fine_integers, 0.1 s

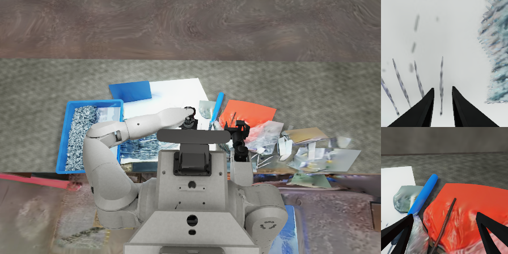R 448 -236 138, 93 2 -38, 2 -100 -1, 89. L 455 17 11, 0 1 -100, 14 99 1, 25. Camera -28 11 1285, 36 0 -93, 3 -100 1
44800,-23567,13807,-25941,-136,-17414,8906,45526,1745,1106,-2182,-31299,-136,2523

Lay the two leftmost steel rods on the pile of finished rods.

44746,-23652,13608,-25944,-135,-17412,8888,45461,1674,821,-2210,-31335,-144,2590
